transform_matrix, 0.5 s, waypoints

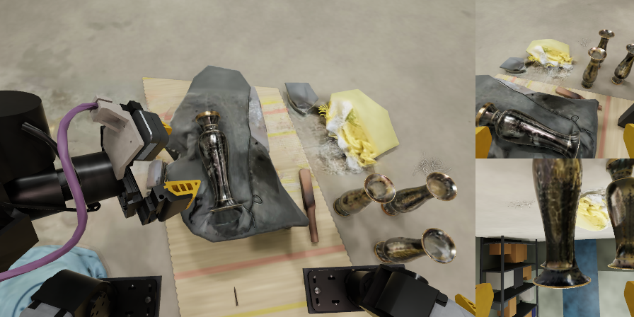R -28 -481 235, 81 -30 -51, 35 94 2, 92. L 199 74 559, 41 -80 -44, -89 -46 2, 89. Camera 55 1 887, 39 -4 -92, -4 -100 2
right matrix: -0.469 0.353 0.810 -0.028 0.192 0.936 -0.297 -0.481 -0.862 0.016 -0.506 0.235; gripper: 0.092
left matrix: 0.218 -0.887 0.408 0.199 -0.383 -0.462 -0.800 0.074 0.898 0.018 -0.441 0.559; gripper: 0.089

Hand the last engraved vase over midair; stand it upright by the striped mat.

done
